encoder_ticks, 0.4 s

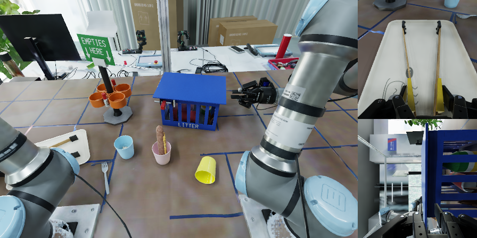R joints 51 -65 108 -44 -30 -91, 491 -295 188, 15 99 0, 0 0 -100, 26. L joints -14 -109 -124 -75 65 151, 314 604 21, 28 -64 -71, -92 -40 0, 60. Camera -144 -25 651, 73 -3 -68, -6 -100 -2
2632,1314,3278,1547,1710,1009,26,1884,813,632,1190,2786,3770,60

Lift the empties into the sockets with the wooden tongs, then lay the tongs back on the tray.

2632,1314,3278,1547,1710,1009,26,1883,812,633,1190,2786,3768,0
